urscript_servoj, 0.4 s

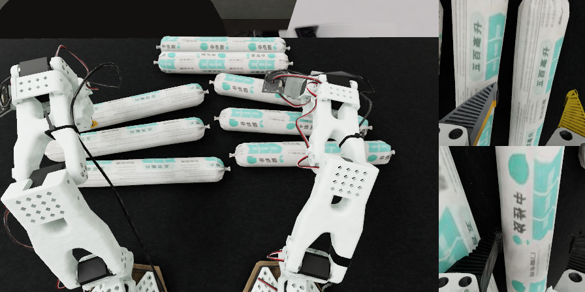R joints 13 51 -42 55 5, 336 -202 35, 44 -10 -89, 88 -18 45, 50. L joints -24 34 -37 83 0, 276 204 70, 17 6 -98, 95 25 18, 50. Camera 31 -8 455, 43 -3 -90, -1 -100 2
servoj([0.2321, 0.8884, -0.7252, 0.9529, 0.0923]) # right
rq_move(139) # right
servoj([-0.4137, 0.6009, -0.6479, 1.4469, -0.0026]) # left
rq_move(139) # left

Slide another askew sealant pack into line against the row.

servoj([0.2283, 1.1717, -1.1447, 1.0910, 0.0920]) # right
rq_move(197) # right
